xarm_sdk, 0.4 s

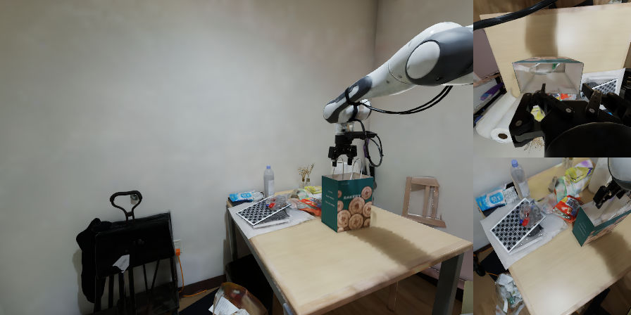R 524 -452 327, 0 0 -100, 40 91 0, 88. Camera 168 479 520, 80 -58 -15, -59 -81 -4
arm.set_servo_cartesian([523.8, -452.0, 327.5, 179.9, 0.0, 156.2])
arm.set_gripper_position(850)

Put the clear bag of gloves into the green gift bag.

arm.set_servo_cartesian([528.5, -438.9, 328.5, 180.1, 0.1, 156.1])
